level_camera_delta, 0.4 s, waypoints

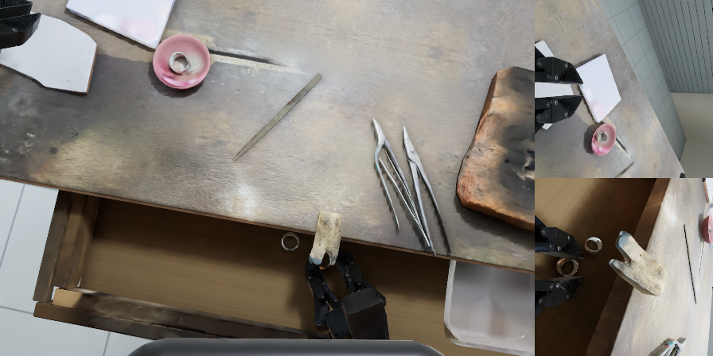R 89 919 62, -27 61 74, 94 0 34, 27. L -318 704 364, 62 61 49, 62 0 -79, 16. Camera 821, 0 98 20, 100 0 0

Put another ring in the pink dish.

R512423448504498501474 L500500500500500500501
